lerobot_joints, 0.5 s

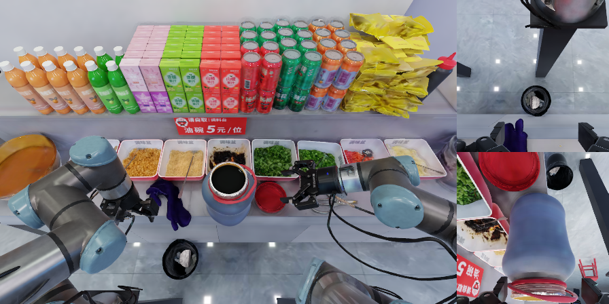R joints 60 -107 143 -100 -40 -122, 349 -163 271, 14 81 -58, -98 17 1, 88. L joints 54 -110 141 -113 -96 -36, 265 285 215, -18 0 -98, 1 100 0, 88. Camera 73 2 882, 55 0 -83, 0 -100 0
{"right_j1.pos": 59.9, "right_j2.pos": -106.8, "right_j3.pos": 143.1, "right_j4.pos": -100.3, "right_j5.pos": -39.9, "right_j6.pos": -122.2, "right_grip.pos": 100, "left_j1.pos": 53.8, "left_j2.pos": -110.0, "left_j3.pos": 140.9, "left_j4.pos": -112.7, "left_j5.pos": -96.1, "left_j6.pos": -35.6, "left_grip.pos": 100}

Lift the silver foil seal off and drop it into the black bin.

{"right_j1.pos": 58.7, "right_j2.pos": -107.7, "right_j3.pos": 142.5, "right_j4.pos": -97.5, "right_j5.pos": -40.4, "right_j6.pos": -123.9, "right_grip.pos": 100, "left_j1.pos": 54.0, "left_j2.pos": -110.9, "left_j3.pos": 140.0, "left_j4.pos": -111.1, "left_j5.pos": -96.2, "left_j6.pos": -35.4, "left_grip.pos": 100}
